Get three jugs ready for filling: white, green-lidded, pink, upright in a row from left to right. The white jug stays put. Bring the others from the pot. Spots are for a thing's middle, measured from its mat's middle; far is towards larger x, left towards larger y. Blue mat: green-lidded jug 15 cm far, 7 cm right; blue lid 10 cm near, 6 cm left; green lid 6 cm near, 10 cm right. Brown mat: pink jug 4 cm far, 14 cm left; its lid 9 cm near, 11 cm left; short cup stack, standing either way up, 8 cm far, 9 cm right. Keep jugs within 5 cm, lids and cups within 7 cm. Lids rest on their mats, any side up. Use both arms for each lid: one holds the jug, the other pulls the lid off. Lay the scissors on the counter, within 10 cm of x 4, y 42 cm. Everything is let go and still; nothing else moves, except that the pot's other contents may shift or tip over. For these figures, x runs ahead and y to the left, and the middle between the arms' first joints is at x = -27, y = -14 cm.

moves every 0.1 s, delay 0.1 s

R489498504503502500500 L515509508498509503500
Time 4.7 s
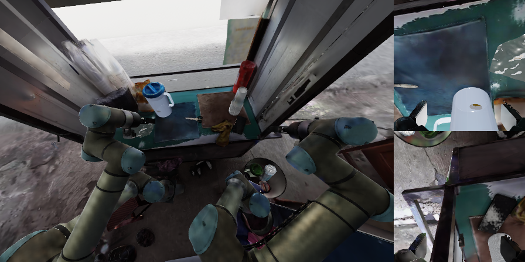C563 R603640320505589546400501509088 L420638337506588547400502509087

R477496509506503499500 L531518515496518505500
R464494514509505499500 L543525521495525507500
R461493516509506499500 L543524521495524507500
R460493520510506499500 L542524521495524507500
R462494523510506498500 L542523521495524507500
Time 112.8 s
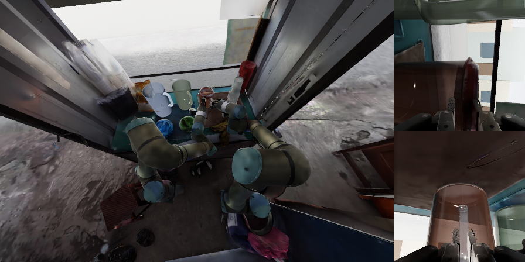C563 R519676406452550572417500444012 L507667406517518597503402517023

hold
L500498500
hold
L500497501
L500496503
L500493503
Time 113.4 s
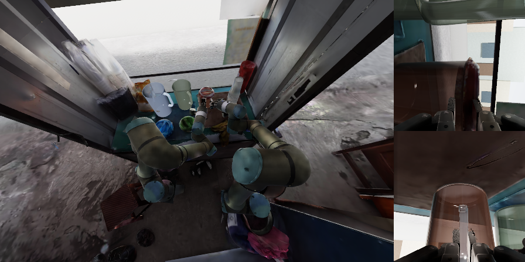C563 R519676406452550572417500444012 L507667406517518597503402518023

L500490502
L500487501
L500487501
L500487501
L499487501
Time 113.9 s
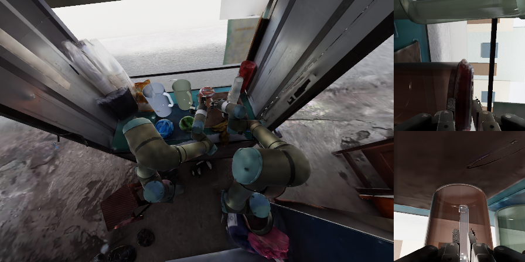C563 R519676406452550572417500444012 L507664406517518597504402518023

L499487502
L500487504
L501490506
L501492507
L500495504501500499477
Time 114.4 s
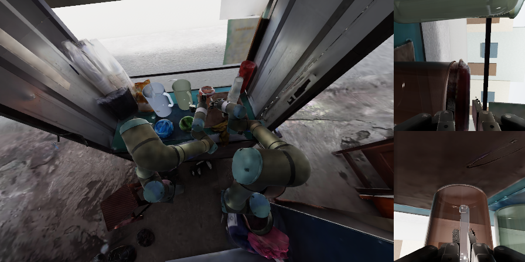C563 R519675406452550572417500444012 L507660408517518597503402518023

L500499502500500500477
L500501500500500500477
L500502500500500500488
L500501500500500500488
L500500500500500500488
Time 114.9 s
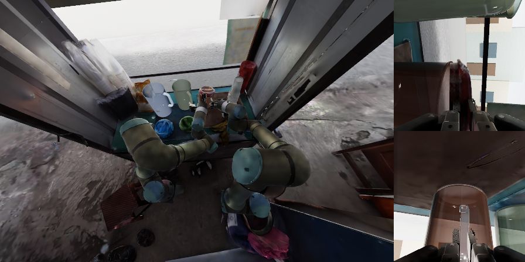C563 R519676406452550572417500444012 L507660408517517597503401517011

L500499500505500499490
L499498500510500498490
L499497499512500498490
L500497499511500498490
L501497499508500498490
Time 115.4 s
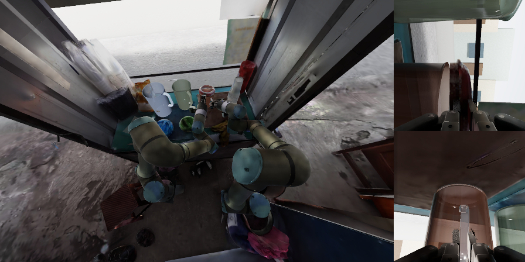C563 R519676406452550572417500444012 L507659408517506598501400506011

L501497500505500499490
L500497500
hold
hold
hold
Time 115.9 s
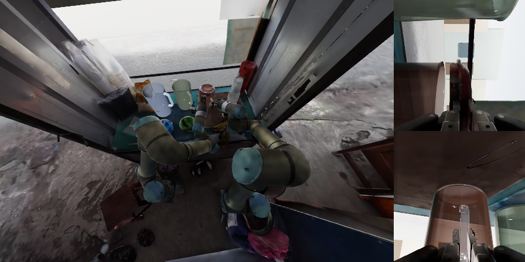C563 R519676406452550572417500444012 L507658408517500599500400500011

R500500500500500500528
R500500500500500500528
R500500500500500500528
R500500500500500500520
R500500500500500500508
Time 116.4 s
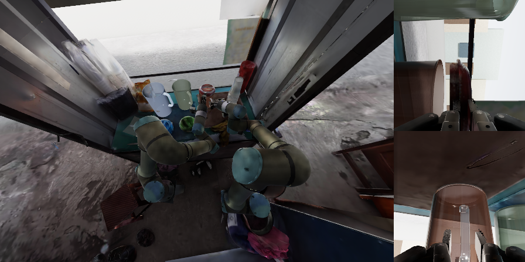C563 R519676406452550572417500444036 L507658408517500598500400500011

hold
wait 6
R507491488
R515483476
R526469467 L501500481500502500490
R529463469 L502499461499503500490
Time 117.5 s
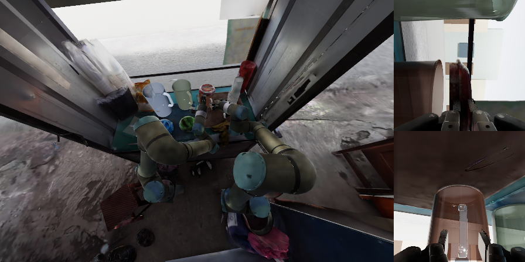C563 R522672401452551571417500444040 L507658407517500598500400500011

R532456472 L503498443498505500490
R532454476 L503497439498505500490
R533453478 L502501440495506502490
R533454478 L502504442492507503490
R531455479 L500511457486506505490
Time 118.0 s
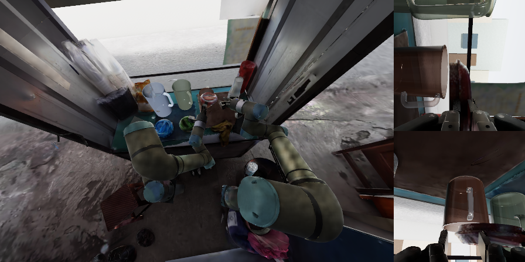C563 R536654389452551571417500444040 L509658383525505597501400505011

R529457480 L500515470483506506490
R518473488 L498518485481505507490
R508487495 L498519488481505507490
L497521493480504507490
L497524493480503508490
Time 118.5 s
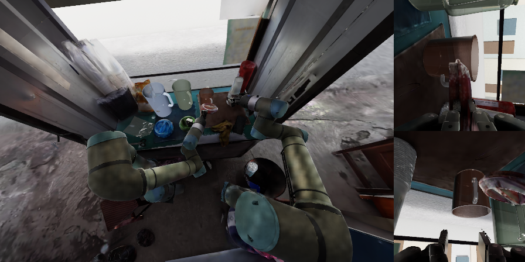C563 R545641383452550572417500444040 L508664372532533589512406531011

L498524495483503507490
L498526495485503506490
L499525497490502503490
L499524498493501502490
L500525499
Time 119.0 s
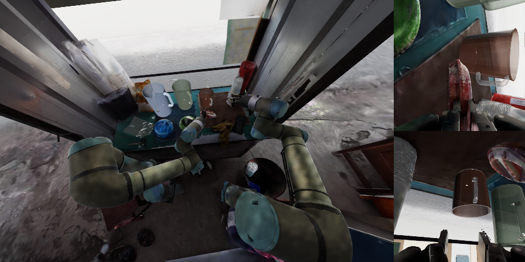C563 R545641383452550572417500444040 L508675370532556577521417551011

L499526499
L499526499
L499525499
L500527499
L500527500
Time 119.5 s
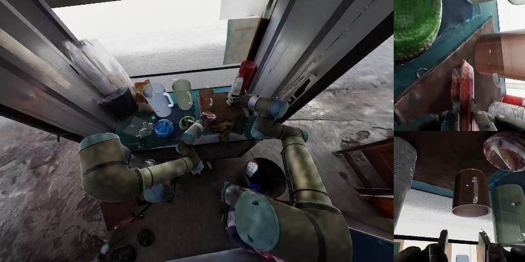C563 R545641383452550572417500444040 L507685369532557576521418552012

L500528499
L499528499
L499518499
L500508500500500501494
L500502500500500501518
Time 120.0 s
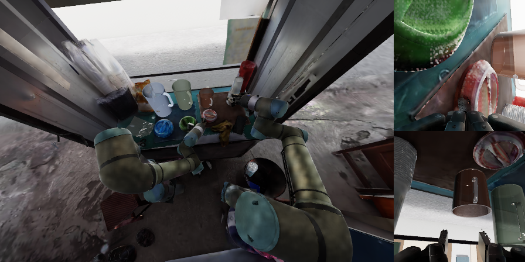C563 R545641383452550572417500444040 L507695369532557576522418553000

L500502500500500500518
L500502500500500500517
L500502499500500500505
L499502499
L499502499
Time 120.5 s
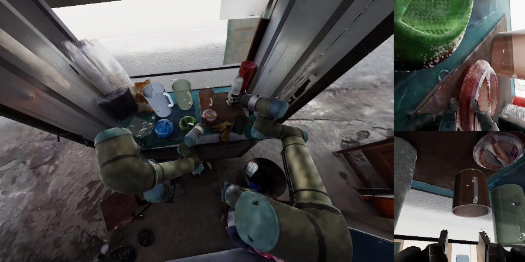C563 R545641383452550572417500444040 L507695369532557576521418553017

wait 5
L497493492
L493486483
L493471483
L495463489
L499451498
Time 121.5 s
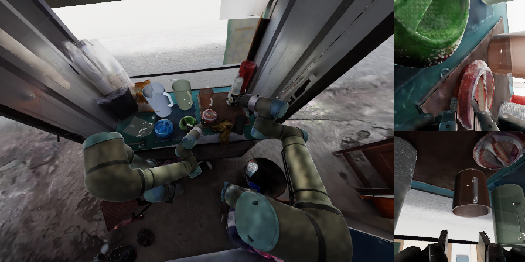C563 R545641383452550572417500444040 L505689364531557576522418553017

L500447501
L501447503
L501451502
L501471501
L501487501
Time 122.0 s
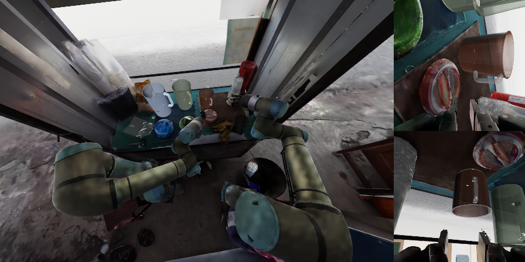C563 R545641383452550572417500444040 L505667365531557576522418553017

hold
hold
hold
hold
hold
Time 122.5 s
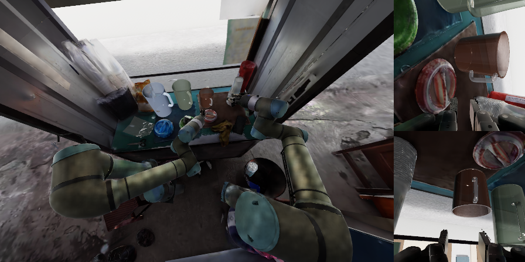C563 R545641383452550572417500444040 L505665365531557576522418553017

hold
hold
hold
hold
hold
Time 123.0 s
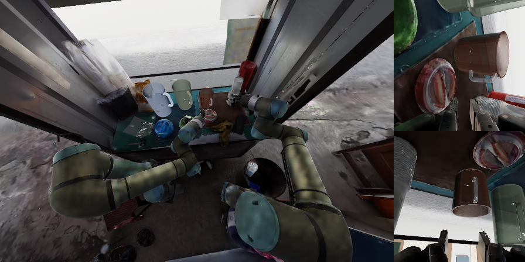C563 R545641383452550572417500444040 L506665365531557576522418553017

hold
hold
hold
hold
hold
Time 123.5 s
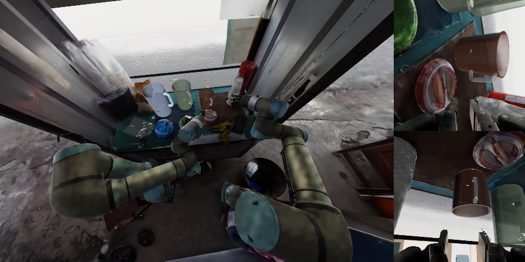C563 R545641383452550572417500444040 L506665365531557576522418553017

done
